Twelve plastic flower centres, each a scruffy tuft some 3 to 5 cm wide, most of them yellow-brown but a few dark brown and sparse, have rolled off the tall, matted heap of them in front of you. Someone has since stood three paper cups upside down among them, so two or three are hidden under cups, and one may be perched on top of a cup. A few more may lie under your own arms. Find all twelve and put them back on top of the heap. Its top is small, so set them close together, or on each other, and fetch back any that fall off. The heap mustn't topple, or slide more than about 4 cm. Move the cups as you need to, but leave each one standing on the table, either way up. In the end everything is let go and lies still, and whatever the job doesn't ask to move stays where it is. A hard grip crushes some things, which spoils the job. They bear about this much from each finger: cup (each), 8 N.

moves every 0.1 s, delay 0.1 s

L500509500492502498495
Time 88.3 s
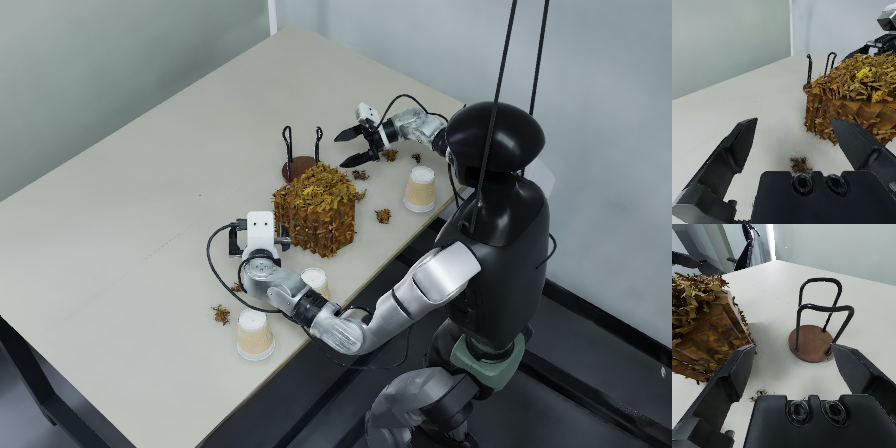C547 R503765548408536486486503599082e574742517 L464756487488524596599510510083e509751420

L499518499485505496495
L499526498479506494494
L500530496477506494494
L501533495477505494494
L501533494478504495494
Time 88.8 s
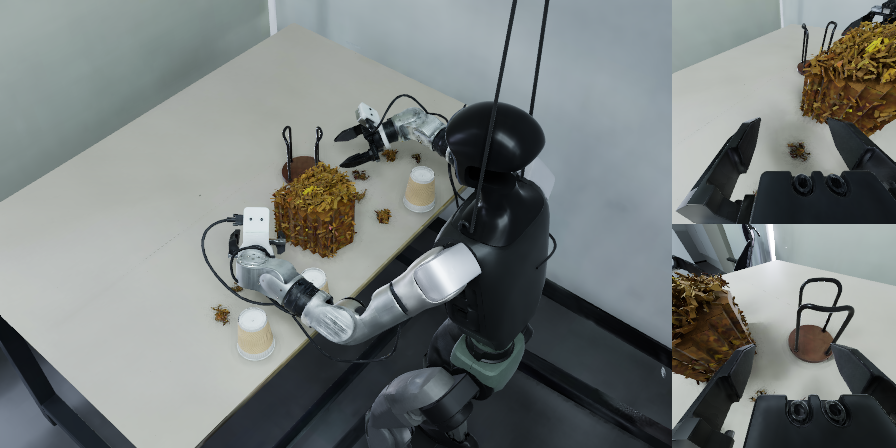C547 R503765548408536486486503599082e574742517 L465764487497545589600506500074e505747422

L500527495483502496494
L500522495487501497494
L501518496491500498494
L502515498492500498494
L501512499494500499494
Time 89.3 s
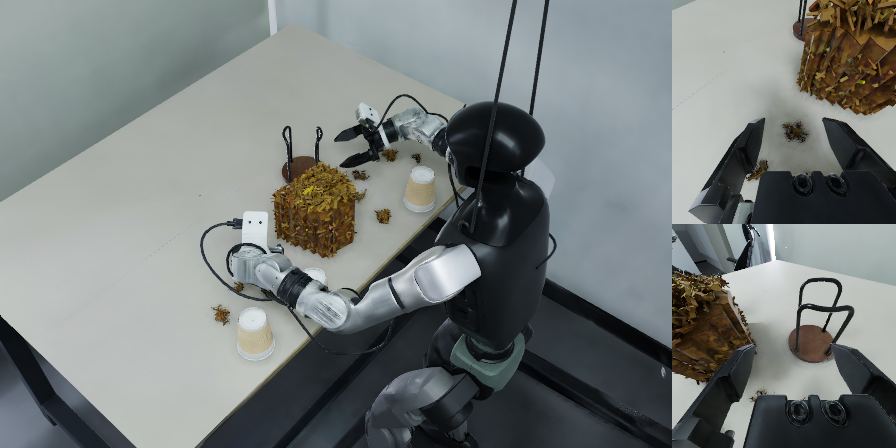C547 R503765548408536486486503599082e574742517 L465774486502563578600501496064e503744425

L501511499494500498494
L501509499495500499494
L501508500496500499494
L501508500496500499494
L500506500497500499500
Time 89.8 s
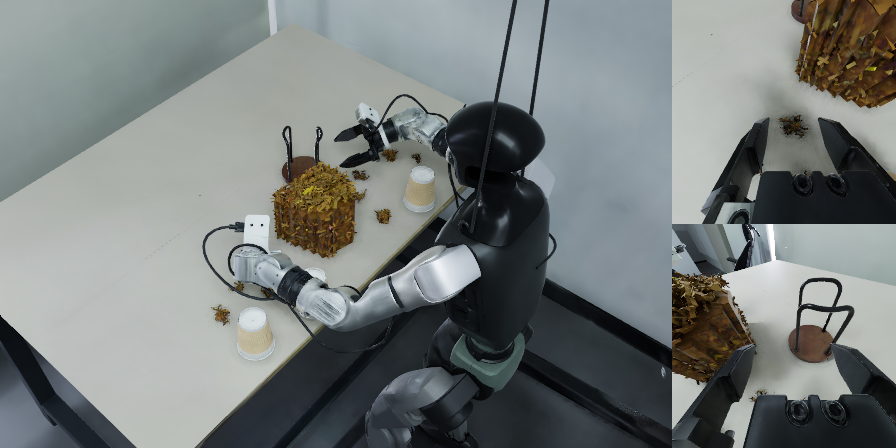C547 R503765548408536486486503599082e574742517 L466778485504568573600499495054e503744427

L499503500
hold
hold
hold
L500498501
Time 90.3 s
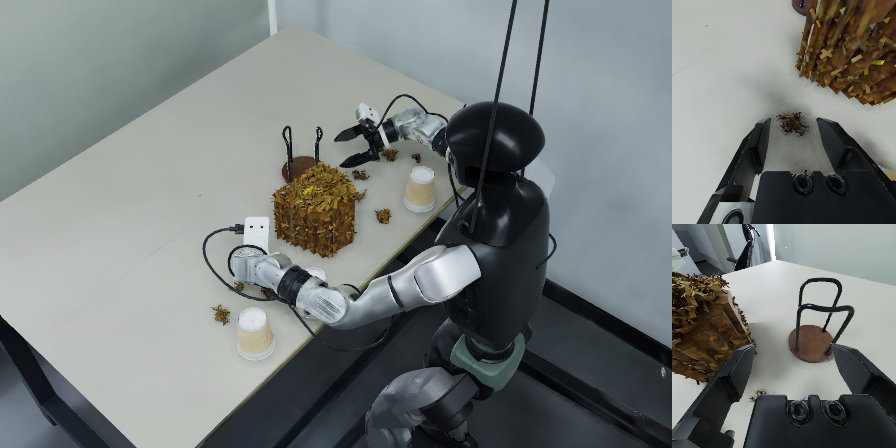C547 R503765548408536486486503599082e574742517 L466780485504569572600498496052e503744428

hold
hold
hold
hold
L500507501500500501495
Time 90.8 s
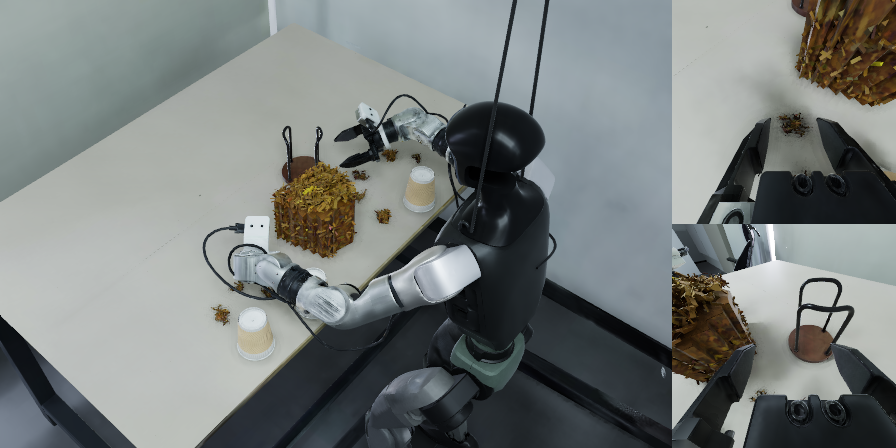C547 R503765548408536486486503599082e574742517 L466779485504570572600498496052e503744428

L501513502500500501495
L501517502500500500494
L501518500499500499494
L501516499
L500509499
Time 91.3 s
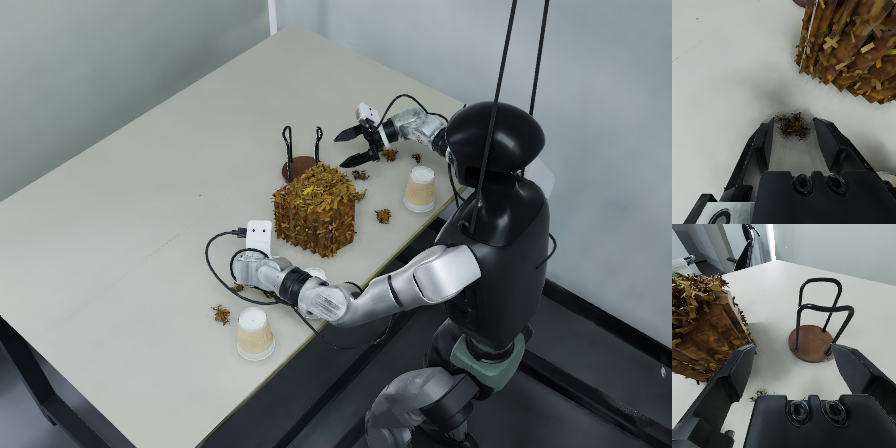C547 R503765548408536486486503599082e574742517 L467784486505570572600498495043e503745429

L500507500
L500508500
L500509500
L500510500
L500507500
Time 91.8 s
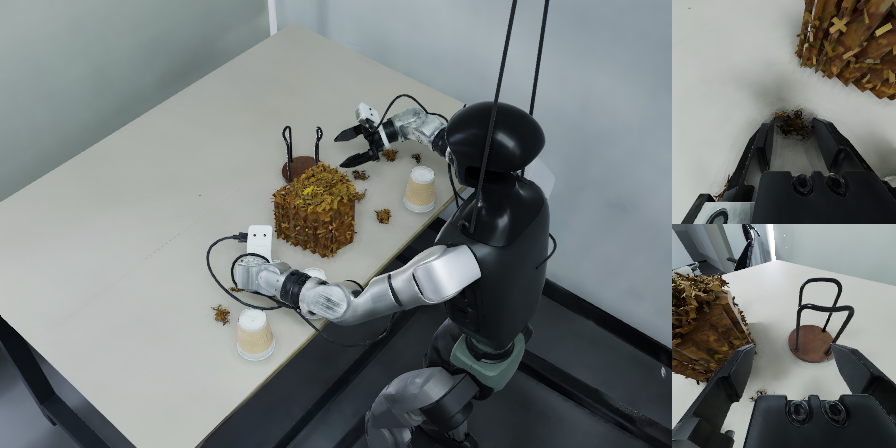C547 R503765548408536486486503599082e574742517 L467787486505570572600498495042e504745431

L500505500500500501495
L500504499499499500495
L501503499499500500494
L502503498499500499494
L502503499499500499494
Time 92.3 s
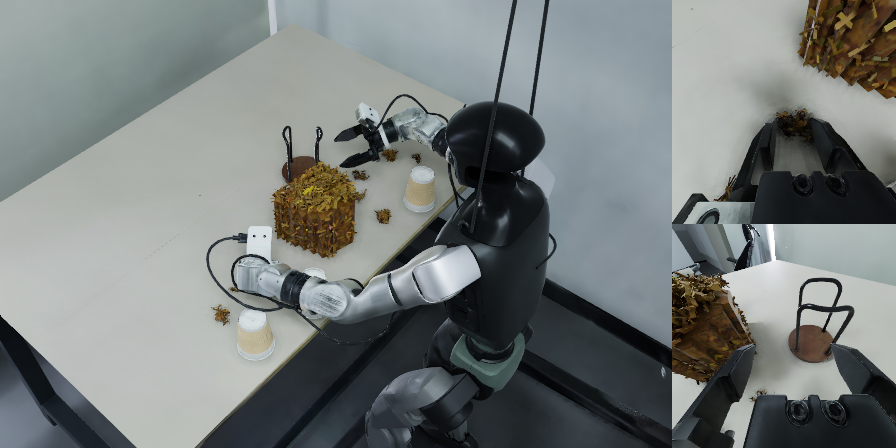C547 R503765548408536486486503599082e574742517 L466788486504569572600500495036e504745432

L502503499500500499494
L501503498500500499494
L501503498500500499494
L501503498499500499494
L501503498499499499494
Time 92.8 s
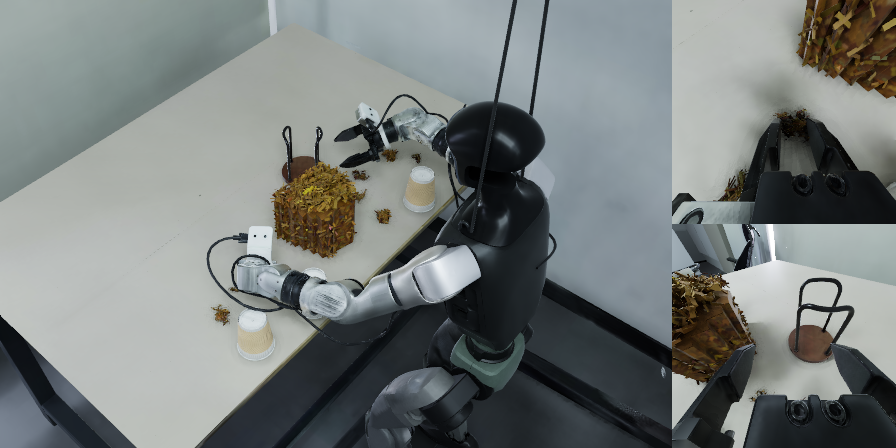C547 R503765548408536486486503599082e574742517 L467788486504569572600500494026e504745431

L501503498499499499494
L501502499499500499494
L501502499499500499494
L501503499499500499494
L501502499500500500495
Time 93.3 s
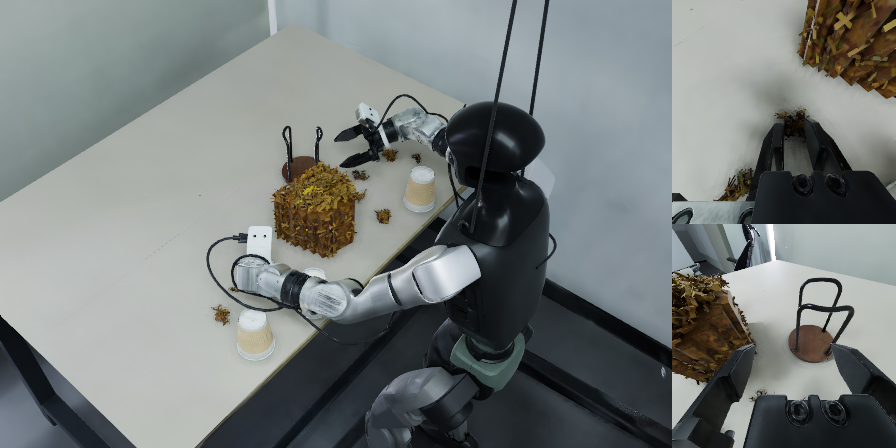C547 R503765548408536486486503599082e574742517 L466788486504569572600500495020e504745432

L501502499500500500507
hold
hold
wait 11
L501497499
L501493499
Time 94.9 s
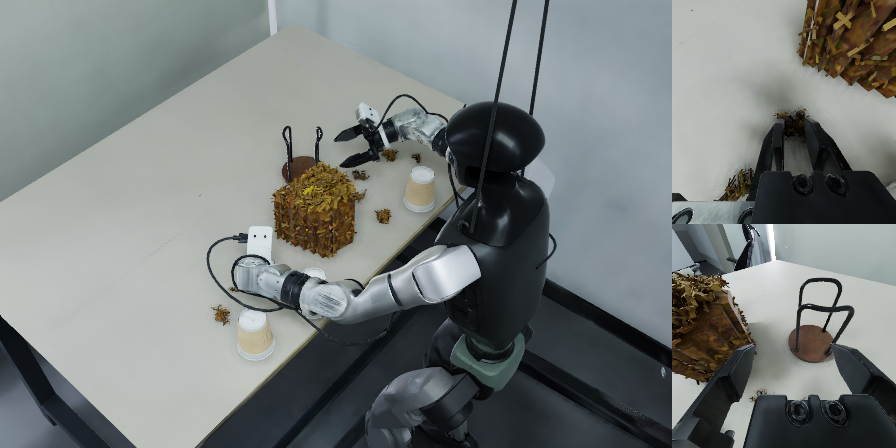C547 R503765548408536486486503599082e574742517 L467788486504569572600500495020e504745431

L500485500
L499478501
L497468503
L497460506503501503500
L496468505503500503500
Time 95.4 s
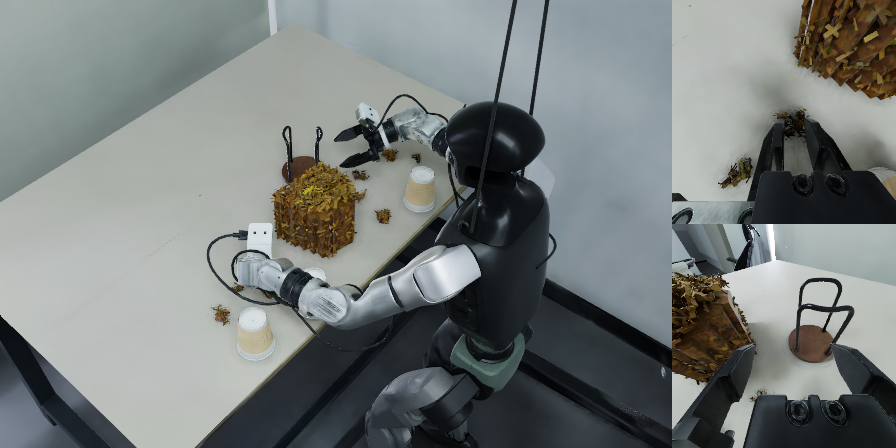C547 R503765548408536486486503599082e574742517 L468784484505572569600497496020e504745428

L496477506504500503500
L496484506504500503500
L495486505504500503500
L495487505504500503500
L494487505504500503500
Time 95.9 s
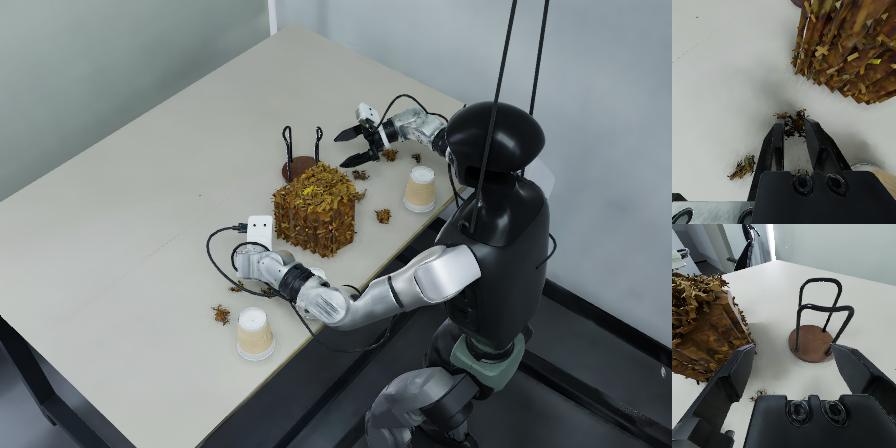C547 R503765548408536486486503599082e574742517 L468780485505572569600496496020e503744427

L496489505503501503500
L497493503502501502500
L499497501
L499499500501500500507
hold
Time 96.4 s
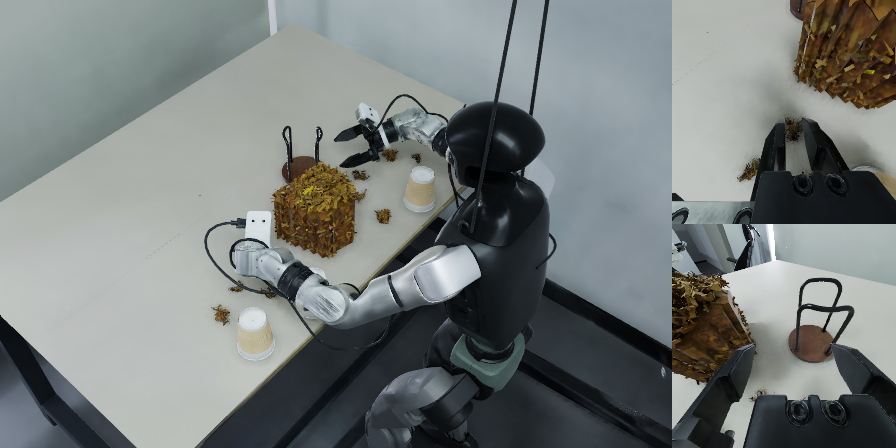C547 R503765548408536486486503599082e574742517 L467777486504570571600499495017e503743428

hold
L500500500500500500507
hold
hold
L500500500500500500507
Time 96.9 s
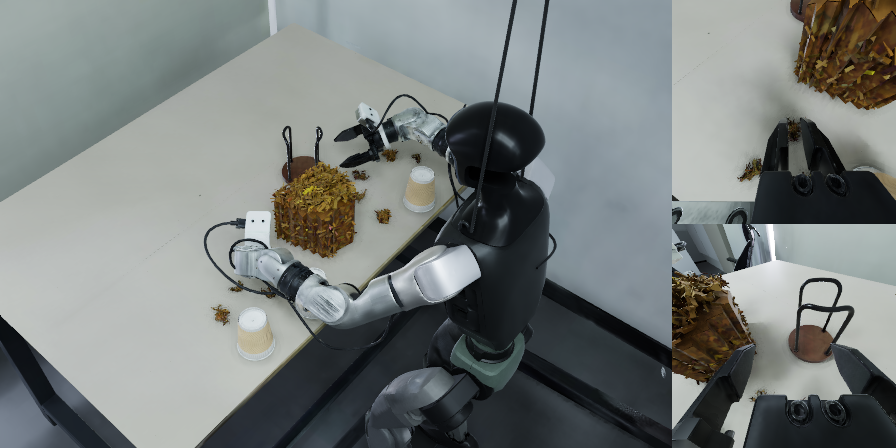C547 R503765548408536486486503599082e574742517 L467777486504570572600499495014e503743428

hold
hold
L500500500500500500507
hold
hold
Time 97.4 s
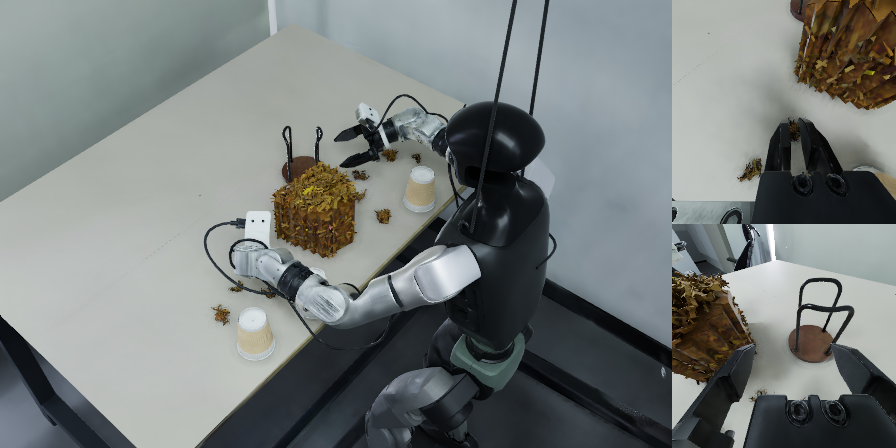C547 R503765548408536486486503599082e574742517 L467777486504570572600499495010e503743428

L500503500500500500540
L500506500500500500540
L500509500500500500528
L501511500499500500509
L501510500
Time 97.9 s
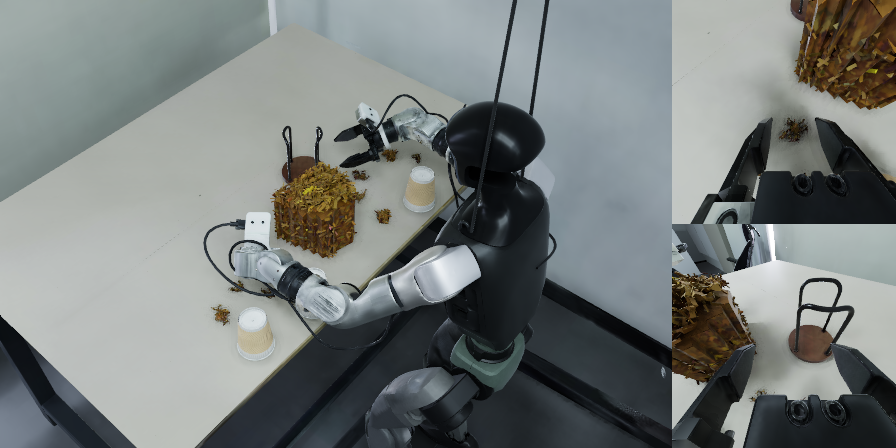C547 R503765548408536486486503599082e574742517 L466778486504569572600499495049e503743428

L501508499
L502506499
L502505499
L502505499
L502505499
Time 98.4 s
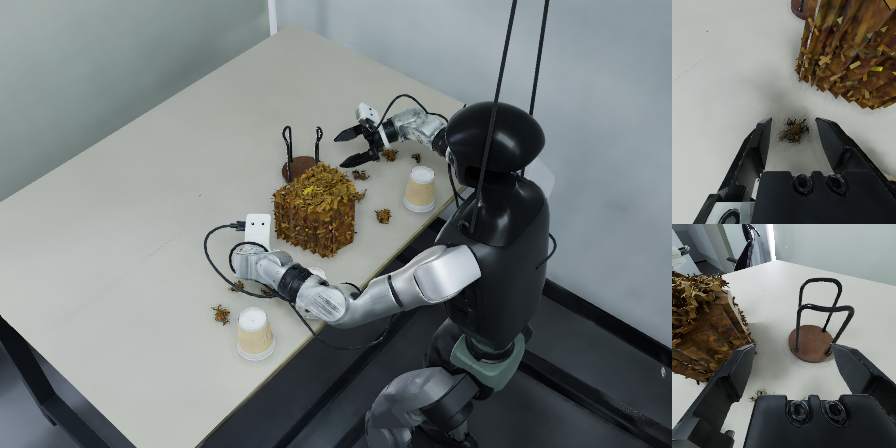C547 R503765548408536486486503599082e574742517 L466779486504569572600499495050e503744428

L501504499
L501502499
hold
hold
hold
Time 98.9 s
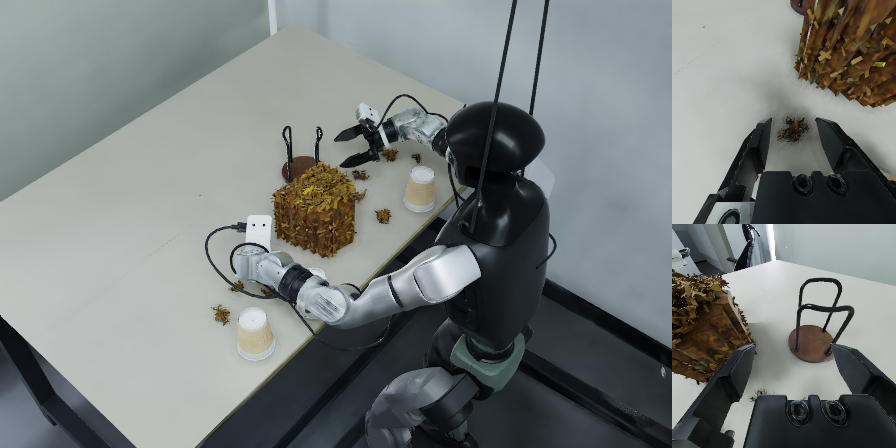C547 R503765548408536486486503599082e574742517 L467780486504570571600499495050e503744428

hold
L500508499500500500495
L501515499500500500495
L501518498500500500494
L501515498
L500512498
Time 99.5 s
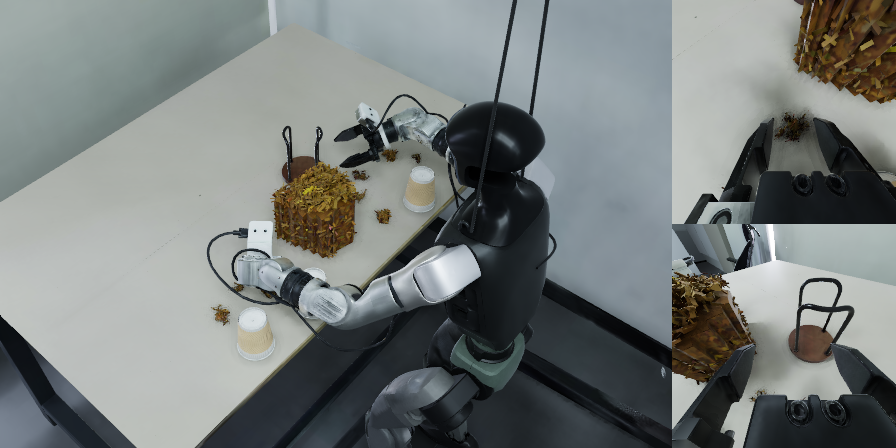C547 R503765548408536486486503599082e574742517 L467784486504570571600499495044e504745429

L500508499
L500507499
L500508499
L500509499
L500510499
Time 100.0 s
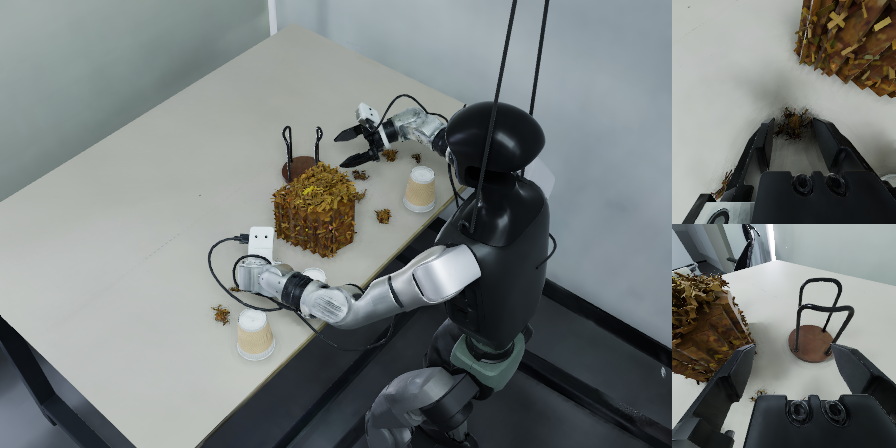C547 R503765548408536486486503599082e574742517 L467788485504570572600499495043e504746429

L500508499
L501508498499499499495
L502508497499499498495
L502507497498499498494
L502508497498498498494
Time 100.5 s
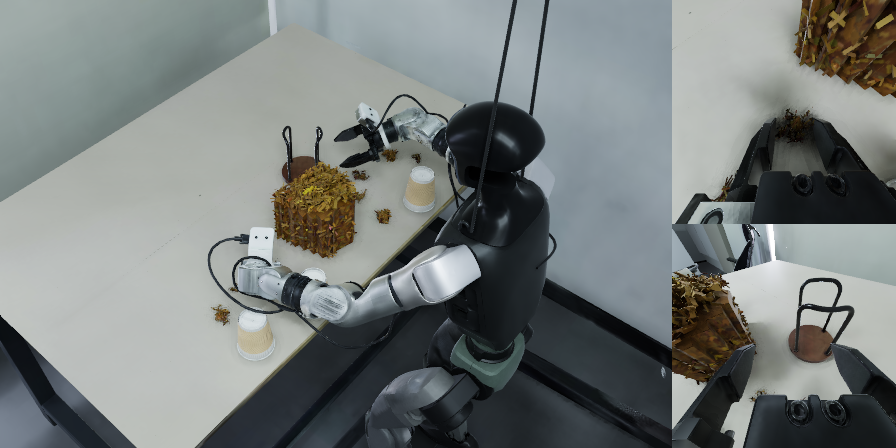C547 R503765548408536486486503599082e574742517 L467788486504568573600500493039e504746430

L501508496498498498494
L501507497498499499494
L501507496498499499494
L501507496498499499494
L501507496498499499494
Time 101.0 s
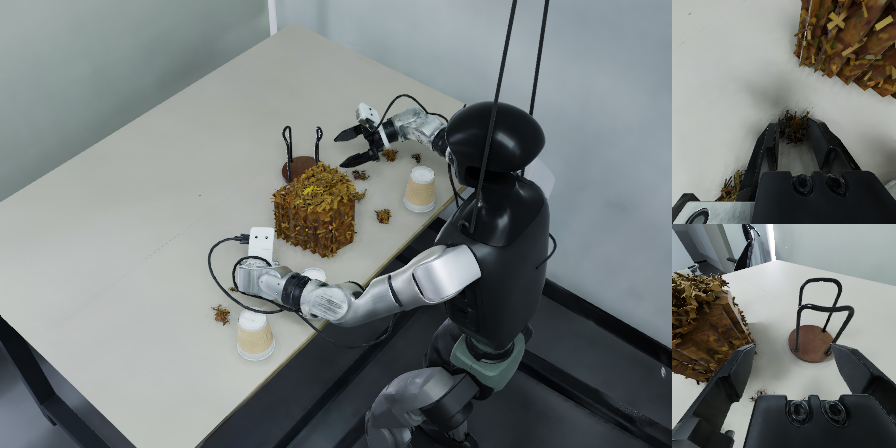C547 R503765548408536486486503599082e574742517 L467788486505568573600500493030e504746431

L501507496498498499494
L501507496498498499494
L500507496498498499494
L500507495498498498494
L500507495498498498494
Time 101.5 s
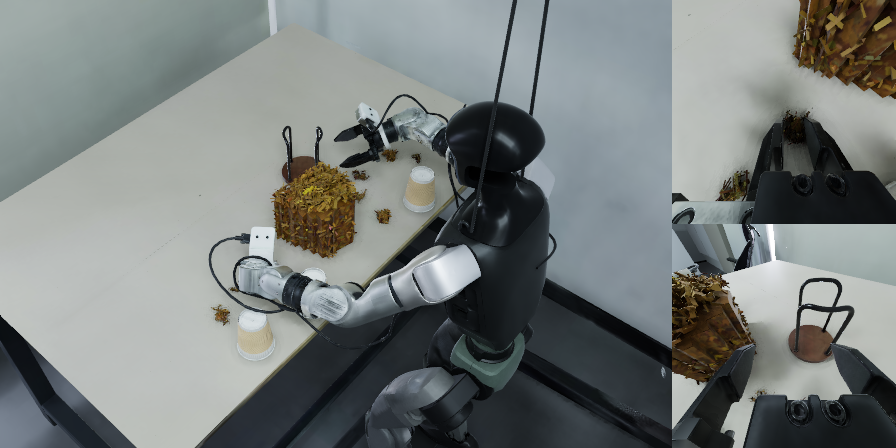C547 R503765548408536486486503599082e574742517 L468788486505568573600501493021e504746430

L500507495498498499494
L499507495498498499494
L499507495498498499494
L499507495497498499495
L499507495497498499495
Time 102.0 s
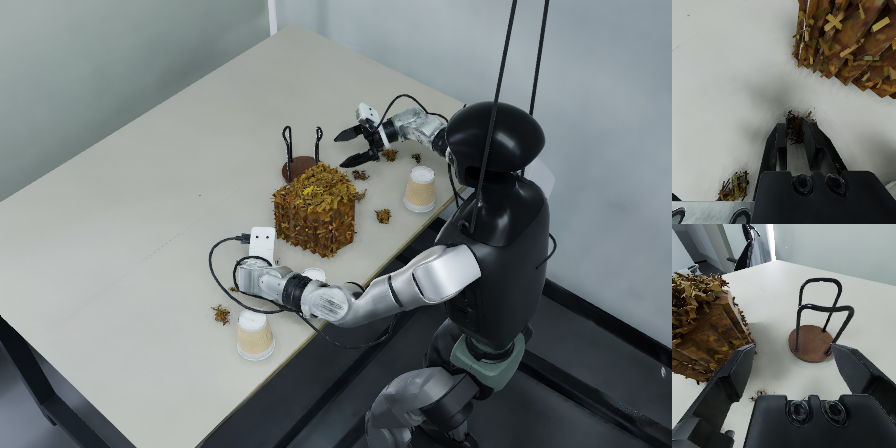C547 R503765548408536486486503599082e574742517 L468788487505568573600500493016e504746430

L499507495497498499507
L500507495498498499500
L500507495498498499500
L499507495498498499500
L500507495497499499500
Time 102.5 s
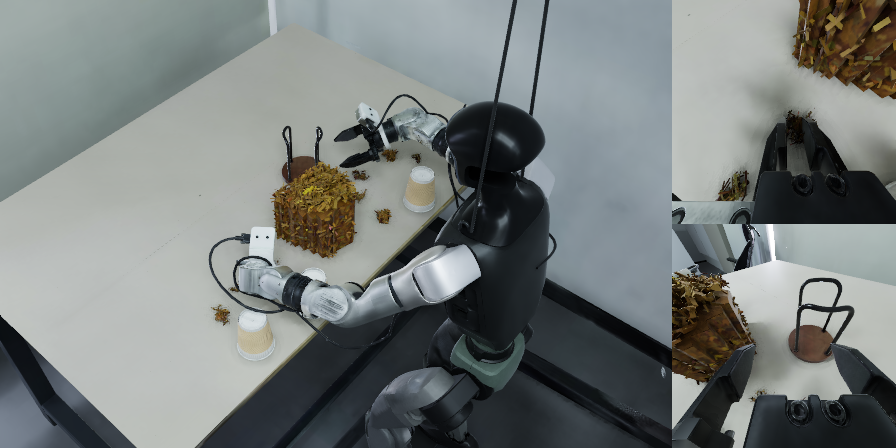C547 R503765548408536486486503599082e574742517 L468788487505568573600500493016e504746430

L500507495497498499500
L500507495497498499500
L500507495
L500507495
L500507495
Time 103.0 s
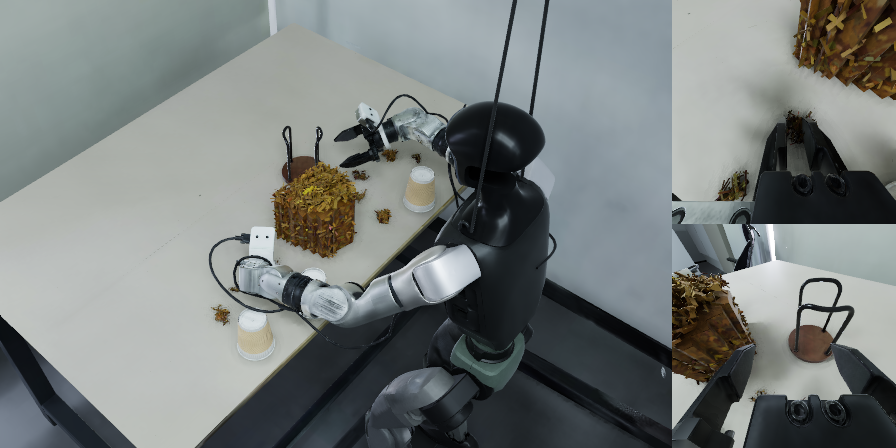C547 R503765548408536486486503599082e574742517 L468788487505568573600500494016e504746430

L499507495
L500507495
L500507495
L500500495
L499494495
L500486496
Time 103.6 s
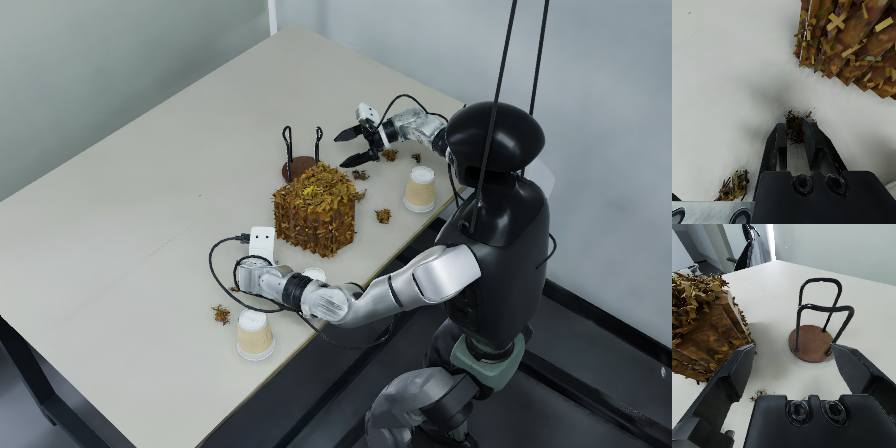C547 R503765548408536486486503599082e574742517 L468788486504569572600500495016e504746430

L500479498
L501469502
L501463504503502500500
L500471504503501500500
L500481505504501500500
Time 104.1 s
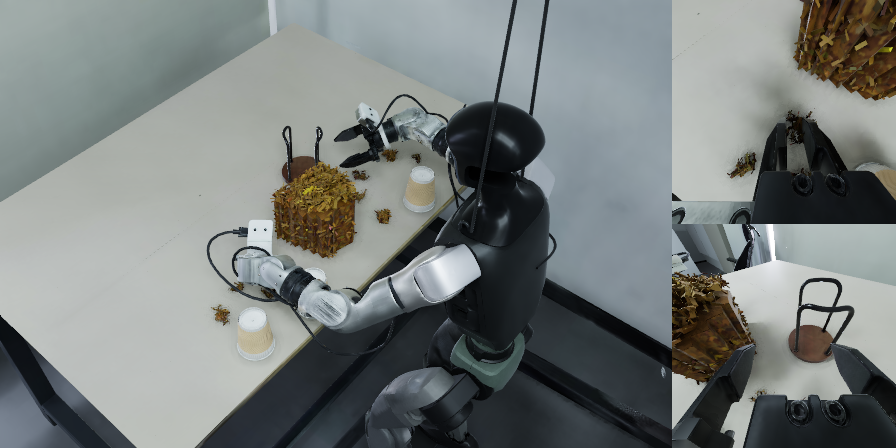C547 R503765548408536486486503599082e574742517 L467781484504572569600499496016e503745427

L500488505504501501500
L499489504504501501500
L499490504503501501500
L498491503503500500500
L499493503
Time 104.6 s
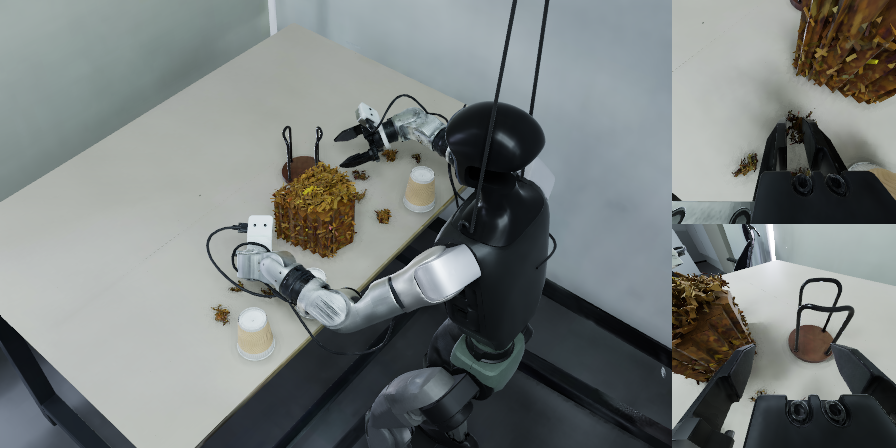C547 R503765548408536486486503599082e574742517 L468779484504571570600498496016e503744426

L499495502
L499497501
L500498501
hold
hold
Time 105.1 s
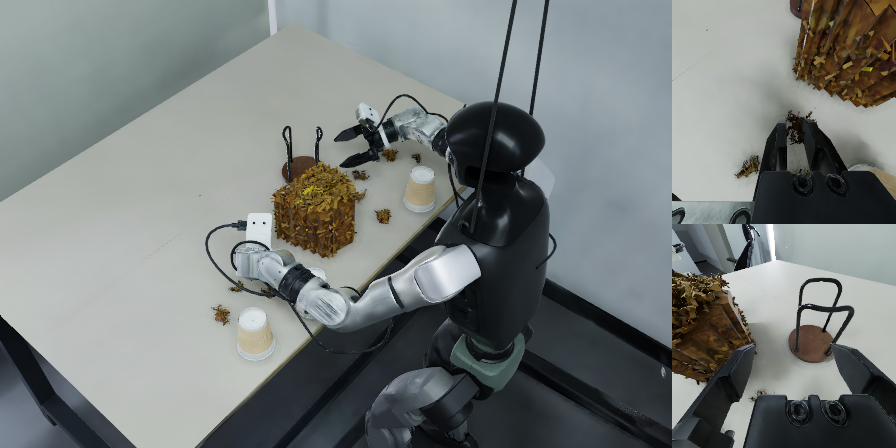C547 R503765548408536486486503599082e574742517 L467778485504570571600499496016e503744426

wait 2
L501486505501500500500
L502472510502500500500
L504456516504499500500
L505449517505499499500
L509445520506499499500
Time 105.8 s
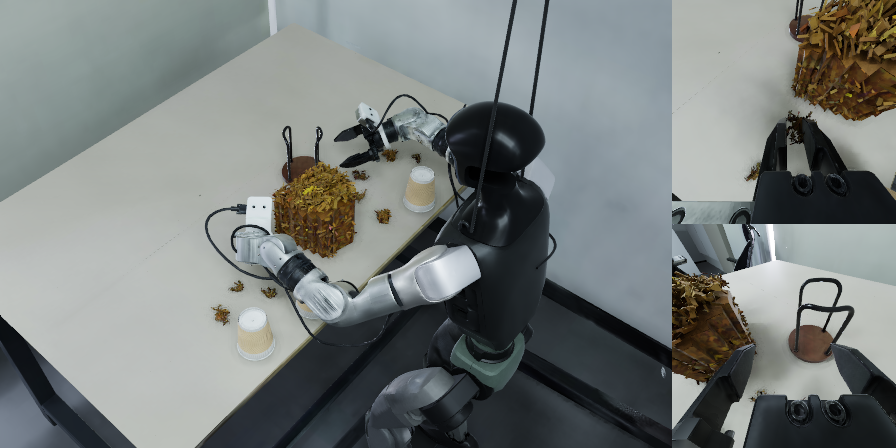C547 R503765548408536486486503599082e574742517 L468766489503567574600500496016e501740428

L511446521505499499500
L518452527504498498500
L524458532502498498500
L527474533
L525484530499498499500
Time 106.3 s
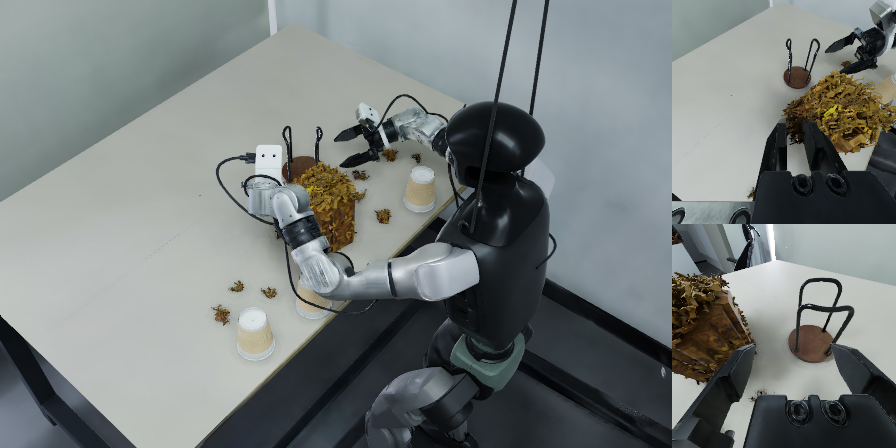C547 R503765548408536486486503599082e574742517 L474742501502560580600500497016e499732436

L523491528
L523500528
L521508526498497501500
L519512523498497501500
L511508514499497501500
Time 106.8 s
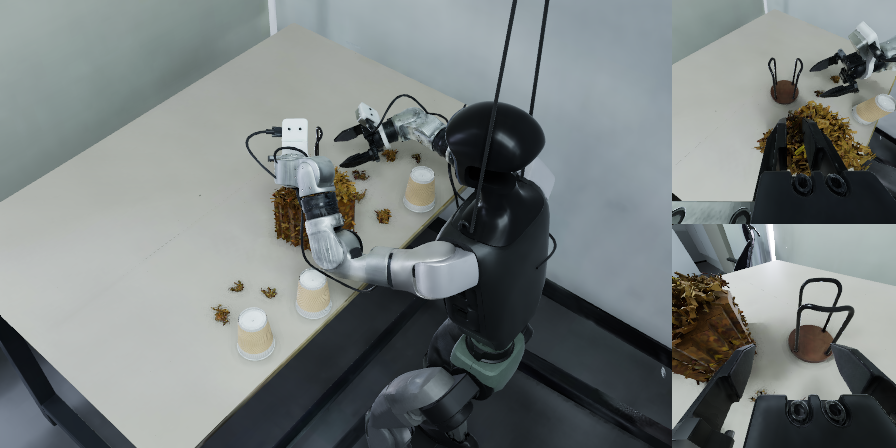C547 R503765548408536486486503599082e574742517 L486740514502561580600498498016e502731447

L505512508
L503515505
L505517506
L504513506
L503510505
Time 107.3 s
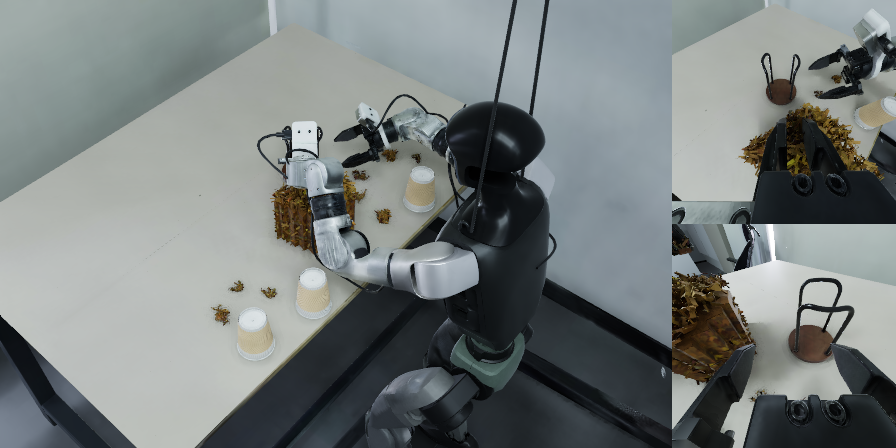C547 R503765548408536486486503599082e574742517 L489745518501561579600498500016e505735449

L502509503
L502509502
L502509502
L502509503
L502507503500500501514
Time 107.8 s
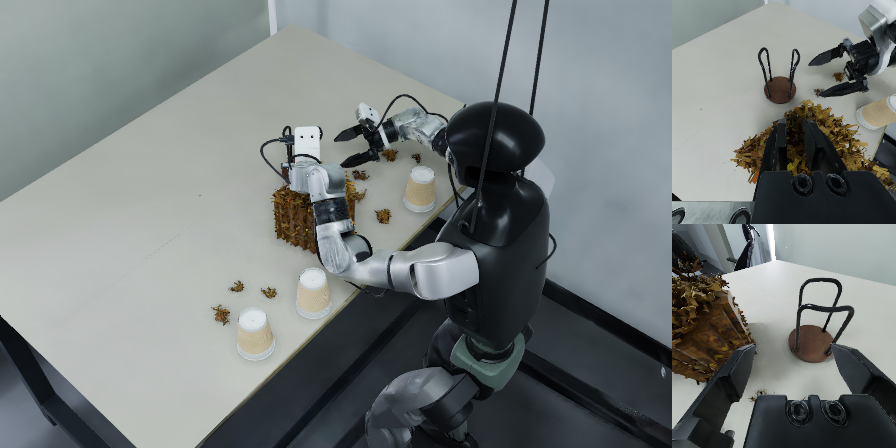C547 R503765548408536486486503599082e574742517 L490749518501561579600498501016e506737449

L501505502500500501511
L501503501500500501506
L501502501
hold
L500502501
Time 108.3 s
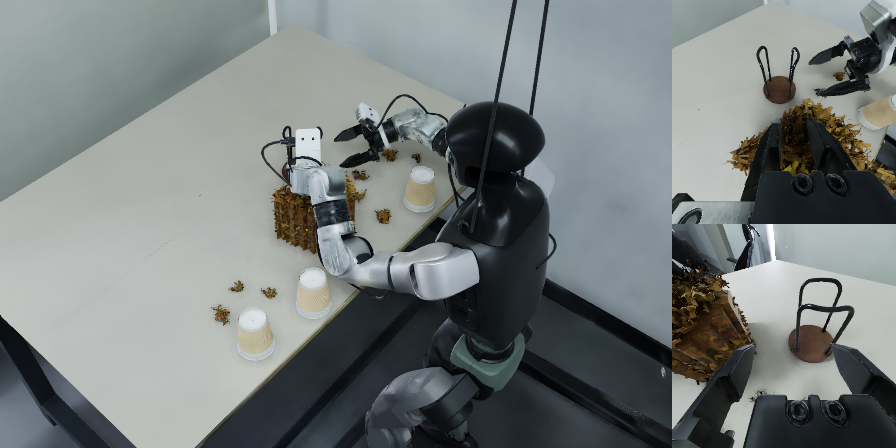C547 R503765548408536486486503599082e574742517 L490750519501561579600498501026e507738449

hold
hold
hold
hold
L501492500
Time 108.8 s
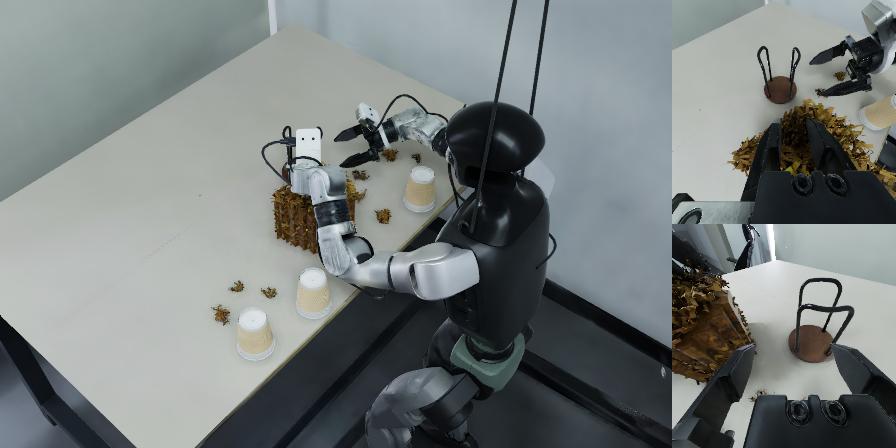C547 R503765548408536486486503599082e574742517 L490750519500561579600499501026e507738449

L501483500
L493481488
L485484475500499499500
L486489475
L490494475502500499519
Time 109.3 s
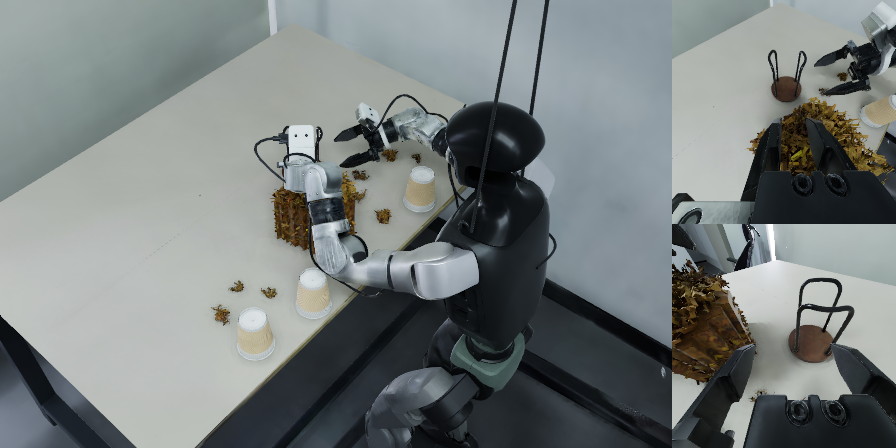C547 R503765548408536486486503599082e574742517 L486745514498561579600501503026e504735446

L488499470503500499519
L482500464504500499511
L489496476504501500500
L490496477504501500519
L489498472503501500519
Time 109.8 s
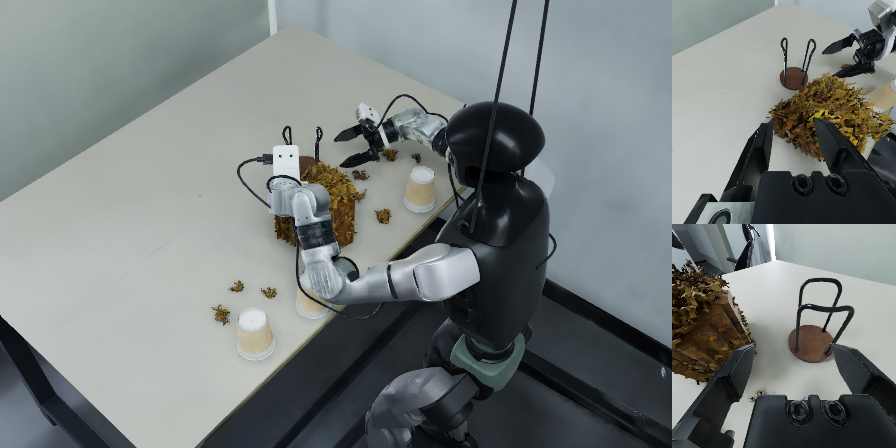C547 R503765548408536486486503599082e574742517 L480746501498560580600499503048e501738435

L483500463503499500511
L490497476503500500500
L491496476504500500520
L489498471503500500520
L484500461502498500511
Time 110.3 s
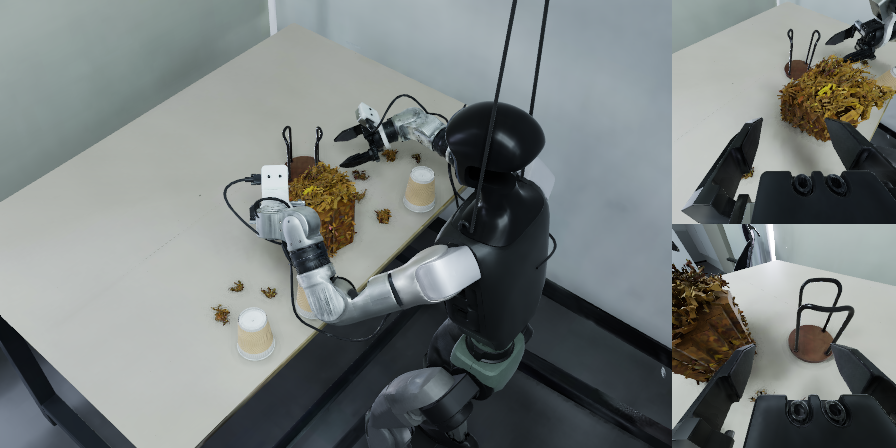C547 R503765548408536486486503599082e574742517 L475747489497559581600499504075e501739425

L490496474
L491496474503498500500
L490499469502498500500
L487501459502497500500
L491497472502498500500
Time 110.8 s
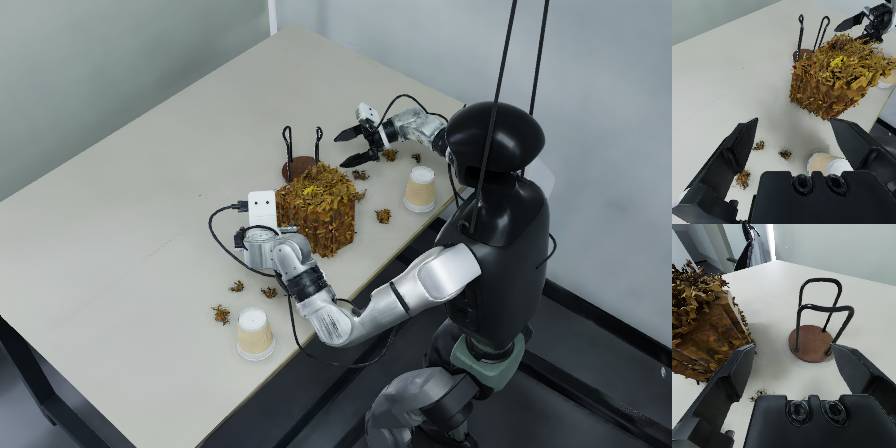C547 R503765548408536486486503599082e574742517 L470750475495559580600499507081e503740415

L491497472502497500500
L491499467501496500500
L489502458501495500500
L492497471502497501500
L493499472502497501500
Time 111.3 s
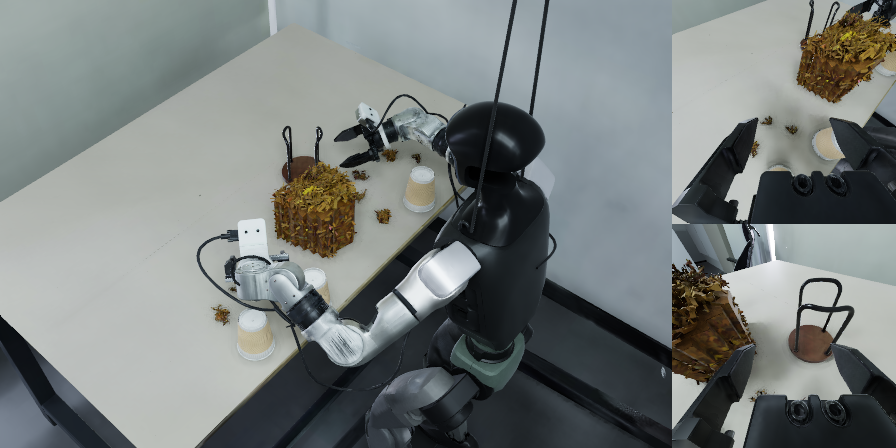C547 R503765548408536486486503599082e574742517 L466752461492560580599498511081e506740406

L493503468501496501500
L492507462500495501500e513495477
L493501471501496502500e510492482
L494502479502498502500
L496506485503498501500
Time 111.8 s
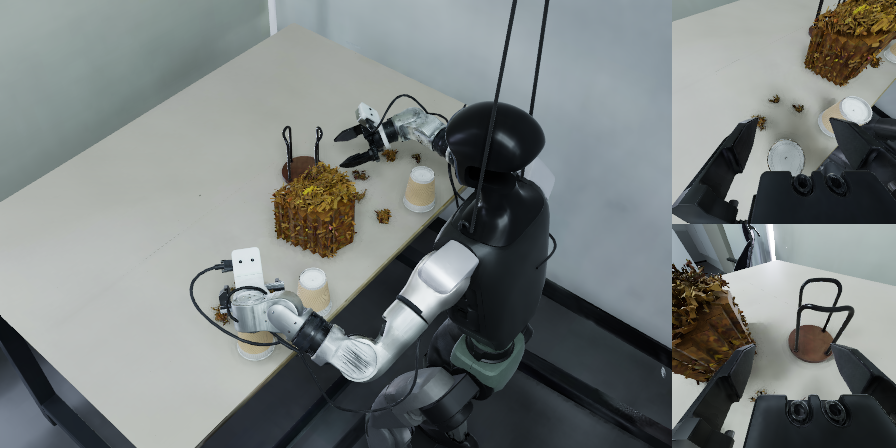C547 R503765548408536486486503599082e574742517 L465757448489561578599498515081e511740399

L496509485
L497508487
L496505488
L497505489
L497504490e504495493
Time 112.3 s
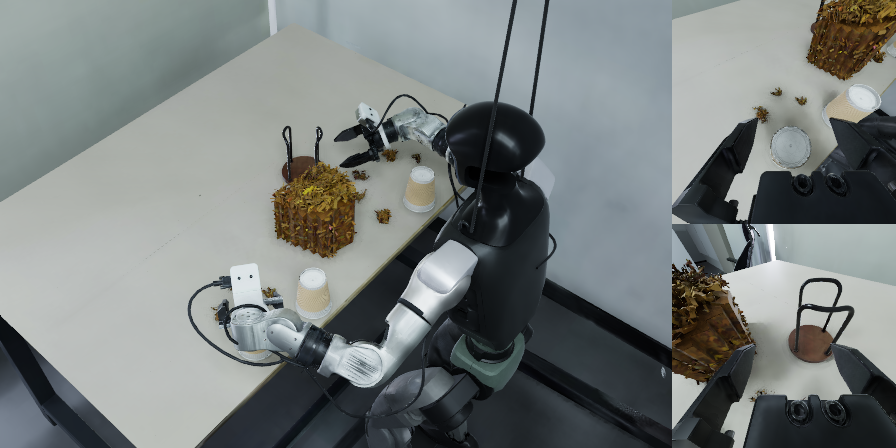C547 R503765548408536486486503599082e574742517 L464761444488559580599498516081e513741397

L498504491500498501500e504494493
L498503492
L499503493
L498501494
L499500496
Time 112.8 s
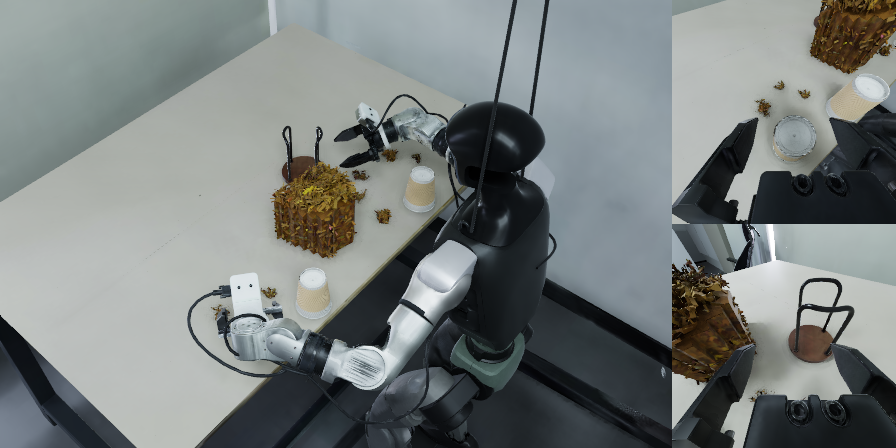C547 R503765548408536486486503599082e574742517 L463764441487560579599499517081e514741396

L499498497
L499498497
L499497497
L499497497
L499497498
L499497498
